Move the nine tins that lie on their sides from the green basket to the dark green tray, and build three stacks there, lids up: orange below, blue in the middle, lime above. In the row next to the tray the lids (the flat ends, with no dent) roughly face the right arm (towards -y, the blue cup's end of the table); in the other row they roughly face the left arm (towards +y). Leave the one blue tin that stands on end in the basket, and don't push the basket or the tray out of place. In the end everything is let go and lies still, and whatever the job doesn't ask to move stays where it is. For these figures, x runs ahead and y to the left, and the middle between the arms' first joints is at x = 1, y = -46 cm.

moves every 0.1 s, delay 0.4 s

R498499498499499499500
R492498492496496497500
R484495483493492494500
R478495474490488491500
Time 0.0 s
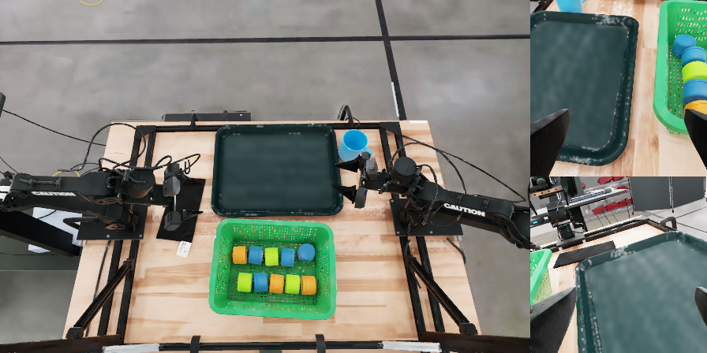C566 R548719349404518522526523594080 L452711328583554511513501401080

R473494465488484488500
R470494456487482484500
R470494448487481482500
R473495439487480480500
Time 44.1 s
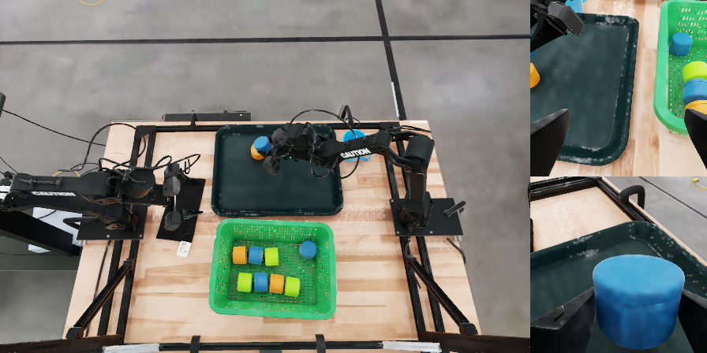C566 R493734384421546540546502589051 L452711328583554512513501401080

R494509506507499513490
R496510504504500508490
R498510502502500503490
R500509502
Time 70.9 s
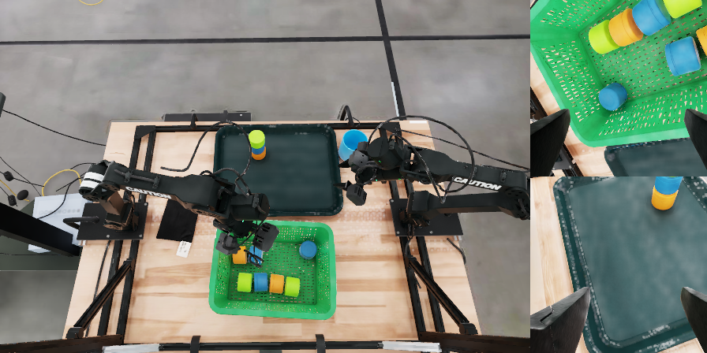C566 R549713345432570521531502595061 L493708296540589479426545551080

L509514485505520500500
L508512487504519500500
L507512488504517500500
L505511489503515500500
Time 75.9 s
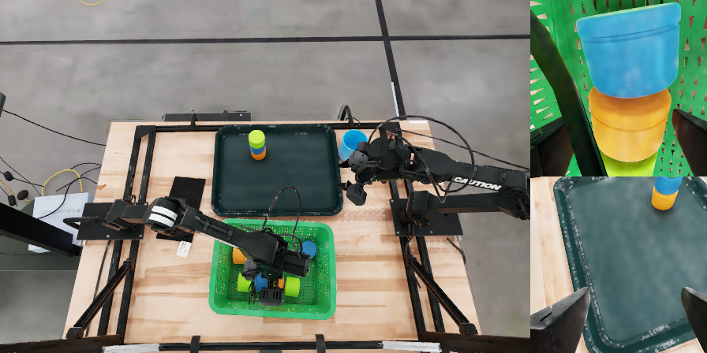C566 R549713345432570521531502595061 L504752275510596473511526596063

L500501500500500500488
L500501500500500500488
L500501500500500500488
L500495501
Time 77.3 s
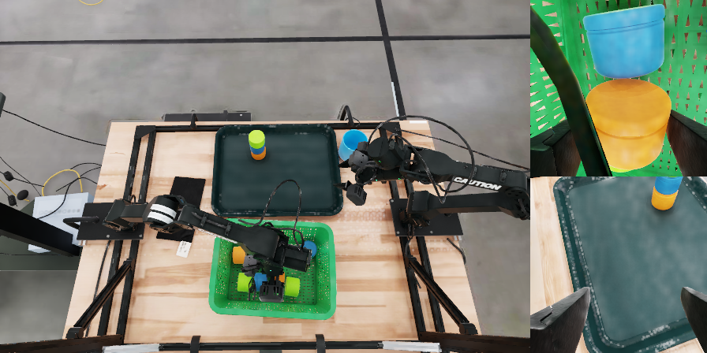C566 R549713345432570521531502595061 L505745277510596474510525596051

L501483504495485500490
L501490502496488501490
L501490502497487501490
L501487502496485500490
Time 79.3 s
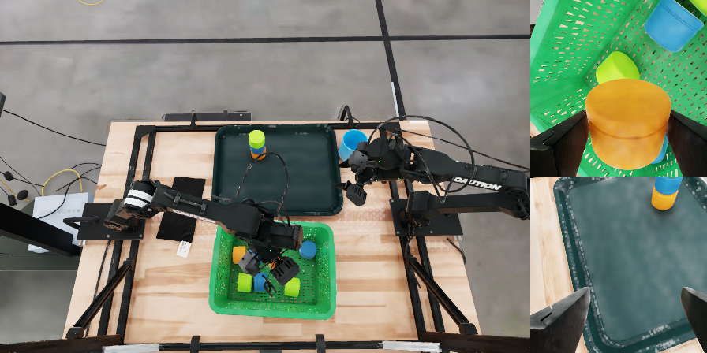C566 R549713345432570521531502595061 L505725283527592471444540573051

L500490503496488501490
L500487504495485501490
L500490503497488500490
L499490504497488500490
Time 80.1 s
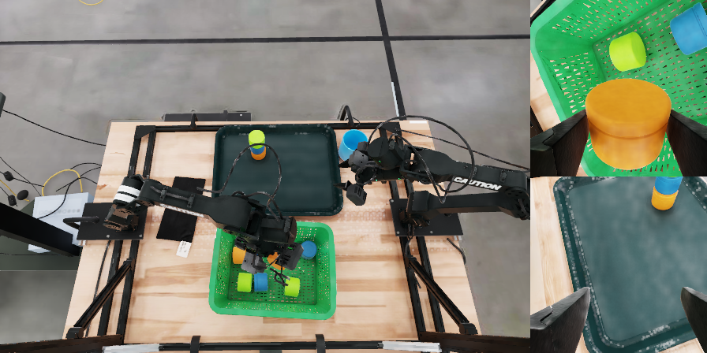C566 R549713345432570521531502595061 L505716287537590476420544541051

L499491505497487501490
L500495501499496500490
L500498499
hold
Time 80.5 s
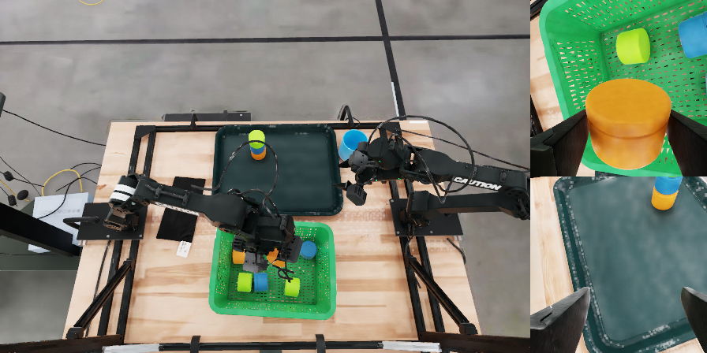C566 R549713345432570521531502595061 L505712288540589479413544523051

hold
hold
L501501502499498500490
L503502510497493499490
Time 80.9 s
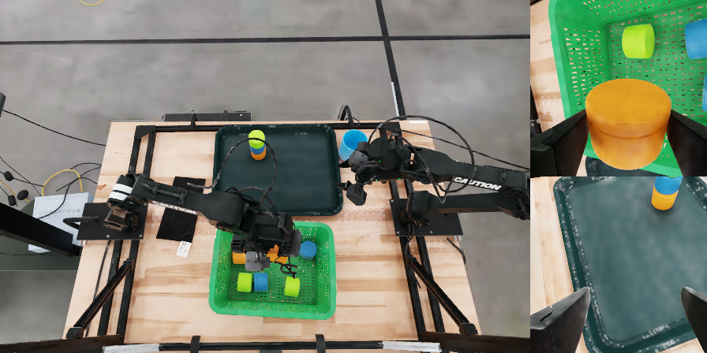C566 R549713345432570521531502595061 L505711289541589481411544515051

L504506522494487500490
L506510534492481500490
L505514543489475500490
L503516550487471500490
L499519556485467500490
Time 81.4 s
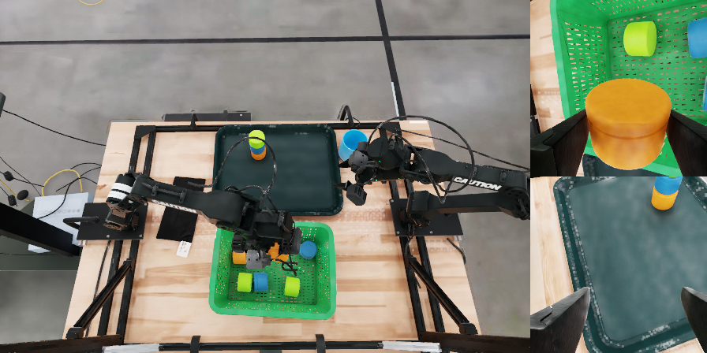C566 R549713345432570521531502595061 L506711290542589481411544512051

L494520561484465499490
L489522563483463498490
L483523563481463497490
L478523561481463496490
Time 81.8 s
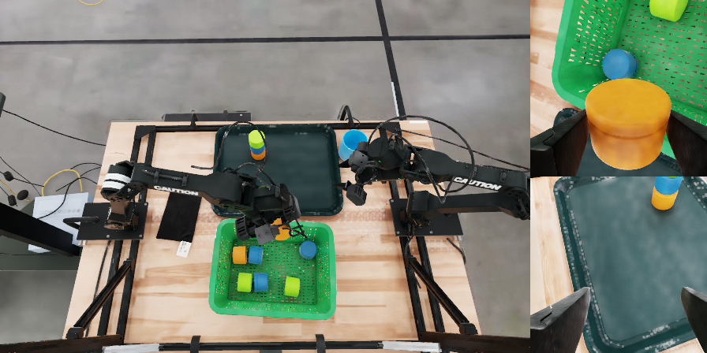C566 R549713345432570521531502595061 L507717309549586485415543470051

L473522557481464495490
L469521552482465495490
L467521546483468495490
L467518539485471494490
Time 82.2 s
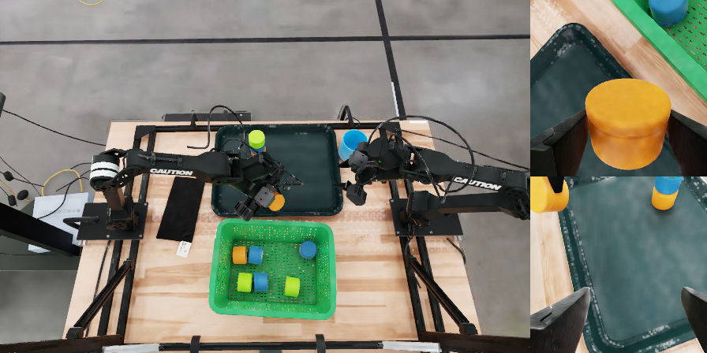C566 R549713345432570521531502595061 L503725331556582492439535428051

L470514531487476494490
L474512523489480495490
L481508516492486496490
L488505509495491498490
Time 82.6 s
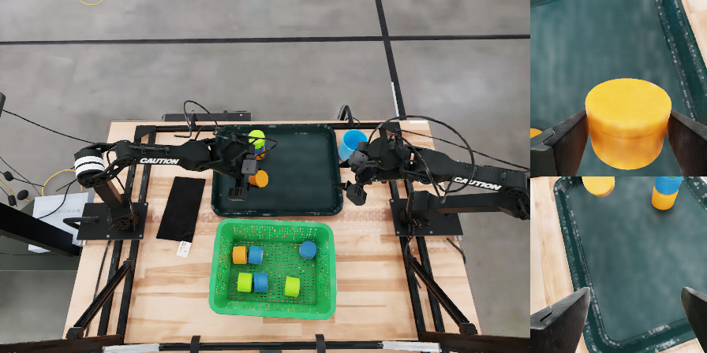C566 R549713345432570521531502595061 L490734354563577505490514401051

L495502503498497499490
hold
hold
hold
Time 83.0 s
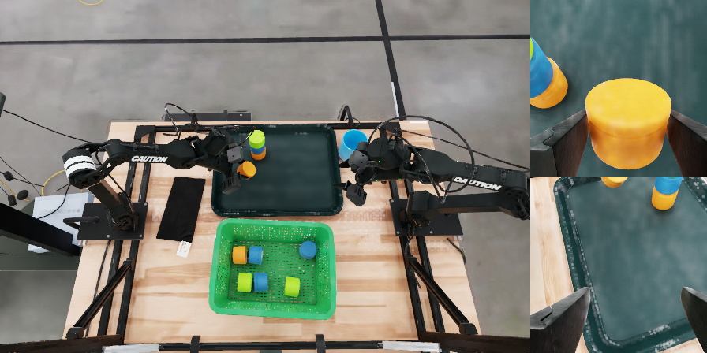C566 R549713345432570521531502595061 L481738363566574511516501401051

hold
L505502501502500493490
L511505502503500485490
L508505501502500488490
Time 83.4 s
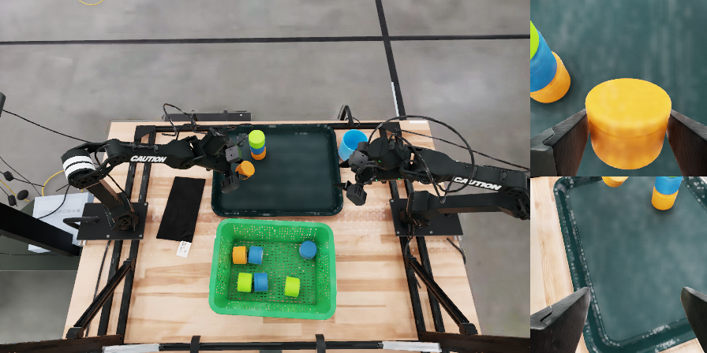C566 R549713345432570521531502595061 L480738363567574512518500402051

L507506501501500488490
L509508502502500485490
L507507500502500488490
L505508500502500488490
L505511500503500485490
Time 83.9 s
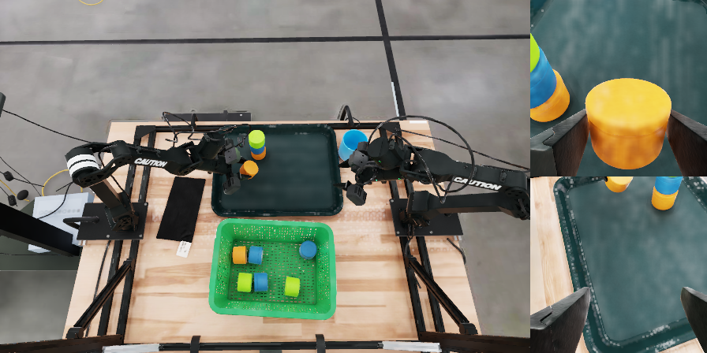C566 R549713345432570521531502595061 L483739364576563514518500402051

L503509500502500488490
L502508500502500491490
L501512500502500491490
L501509499502500493490
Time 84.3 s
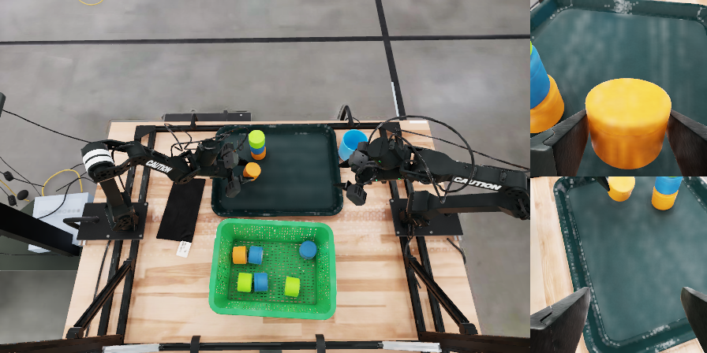C566 R549713345432570521531502595061 L486743364587547516518500402051

L500507500500501497490
L501507500
L501506500
L501505499
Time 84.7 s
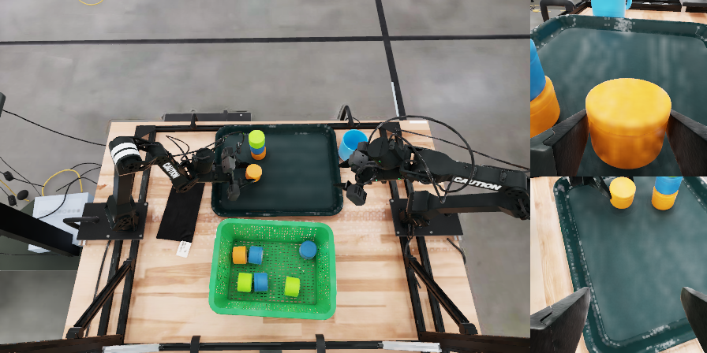C566 R549713345432570521531502595061 L487747364592534518519500402051

L500504500500500500514
L500501500500500500512
L500500500500500500509
hold
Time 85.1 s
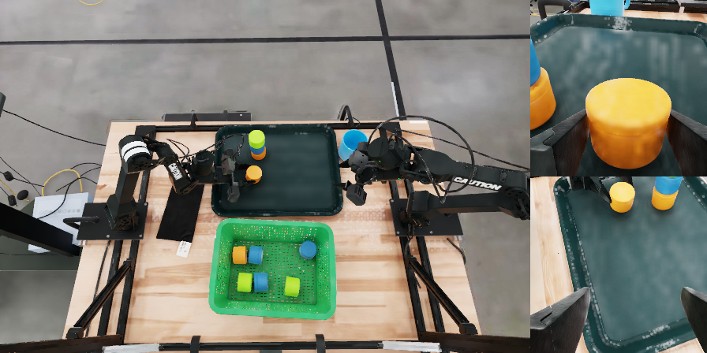C566 R549713345432570521531502595061 L487750364593532517518500402051

hold
hold
L499494501
L498489499
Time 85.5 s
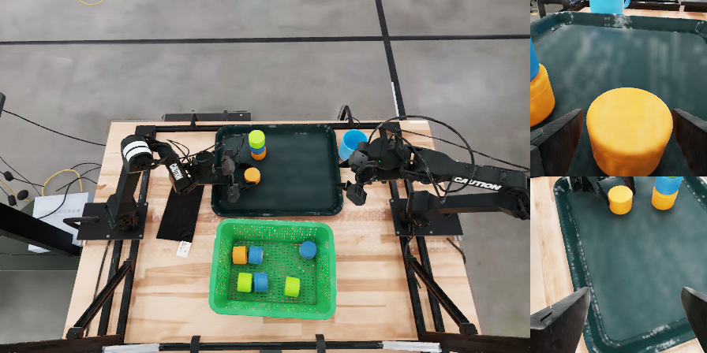C566 R549713345432570521531502595061 L487750364593532517518500402061

L498485499
L497486499
L495486499
L493487498
L493488498
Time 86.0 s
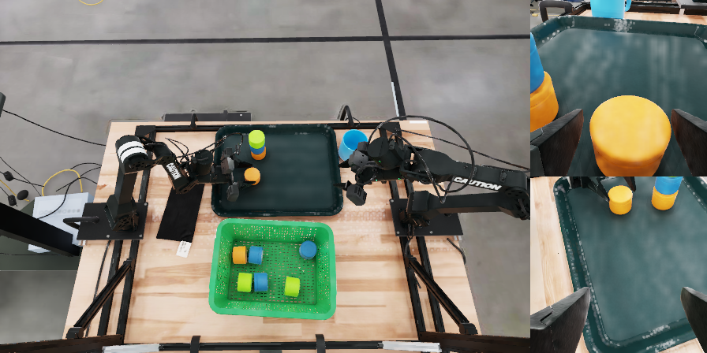C566 R549713345432570521531502595061 L486748364593532517518500402061

L493487499
L492489499
L490489498
L490489497
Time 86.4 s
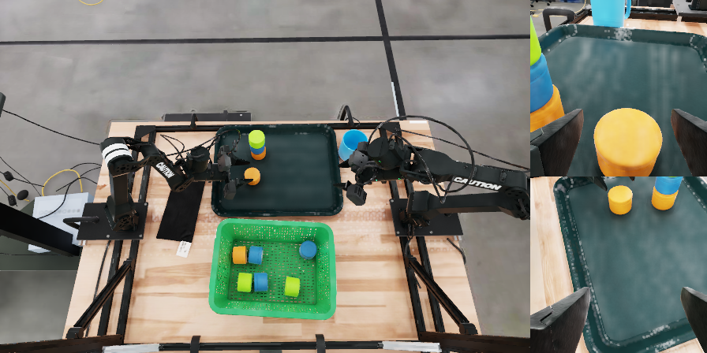C566 R549713345432570521531502595061 L485743364593532517518499402061

L491489499
L490491498
L489490498
L489490497
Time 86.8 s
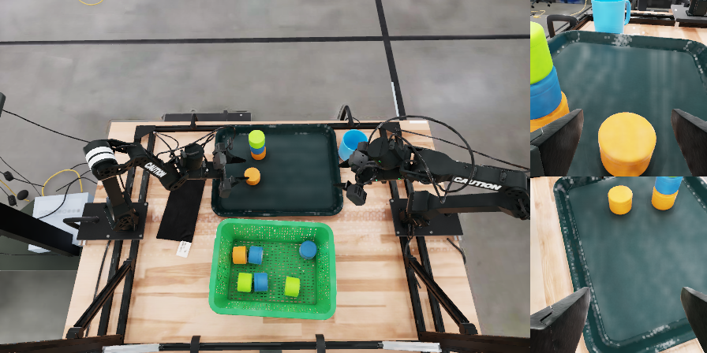C566 R549713345432570521531502595061 L481737363593532517518499402061

L490490498
L494495499
L498499499
hold
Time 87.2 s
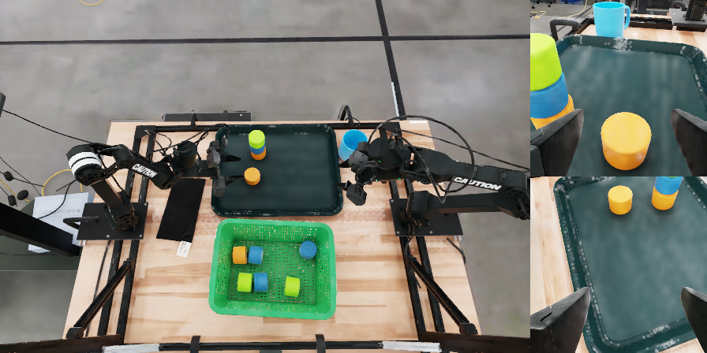C566 R549713345432570521531502595061 L478734363593532517518499402061

hold
hold
hold
L501500500
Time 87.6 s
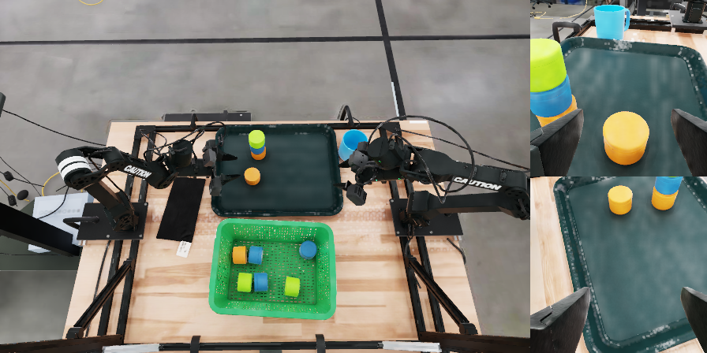C566 R549713345432570521531502595061 L475731362593532517518499402061

L504500499502501501500
L509500498505503503500
L513500496507505504500
L517500495508507506500
L521500493510509507500
L524500490512510508500
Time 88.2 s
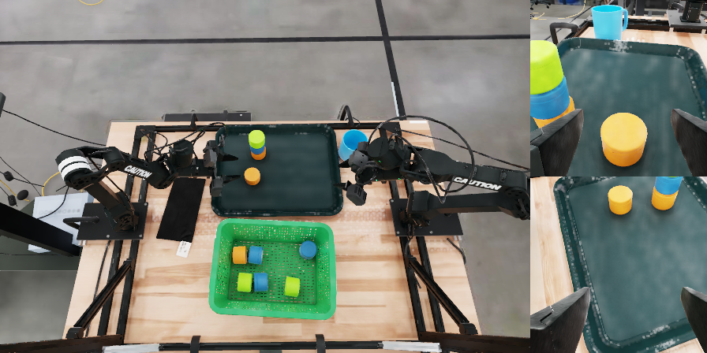C566 R549713345432570521531502595061 L476731362593532516516501401061

L527500486513512508500
L529497484515514508500
L529496481516516509500
L529495476517517509500
